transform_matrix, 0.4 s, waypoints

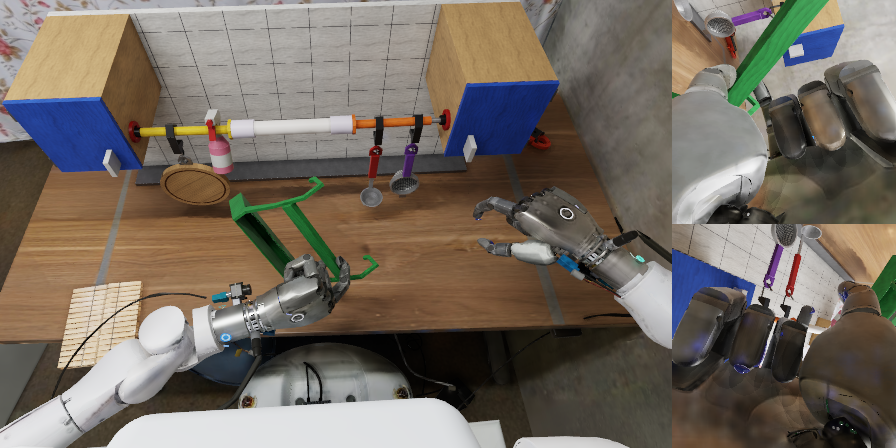R 380 -284 281, 41 53 -74, -80 -18 -57, 34, tips -47 -143 241, -43 -185 240, -19 -147 138, 2 -149 134, 22 -156 126. L 356 -25 223, 92 -35 -17, -19 -79 58, 17, tips -69 155 223, -69 182 225, -35 155 128, -17 158 123, 1 165 116. Camera 19 -17 903, 52 -2 -85, -5 -100 0
right matrix: 0.437 -0.801 0.409 0.380 -0.826 -0.178 0.534 -0.284 -0.355 -0.571 -0.740 0.281; gripper: 0.034; thumb: -0.047 -0.143 0.241; index: -0.043 -0.185 0.240; middle: -0.019 -0.147 0.138; ring: 0.002 -0.149 0.134; little: 0.022 -0.156 0.126
left matrix: 0.341 -0.192 0.920 0.356 0.498 -0.793 -0.350 -0.025 0.797 0.578 -0.174 0.223; gripper: 0.017; thumb: -0.069 0.155 0.223; index: -0.069 0.182 0.225; middle: -0.035 0.155 0.128; ring: -0.017 0.158 0.123; little: 0.001 0.165 0.116

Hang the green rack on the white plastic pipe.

right matrix: 0.270 -0.812 0.518 0.372 -0.835 0.070 0.546 -0.337 -0.480 -0.580 -0.659 0.287; gripper: 0.037; ring: 0.002 -0.150 0.134
left matrix: 0.265 -0.098 0.959 0.372 0.734 -0.625 -0.267 -0.020 0.626 0.775 -0.094 0.252; gripper: 0.000
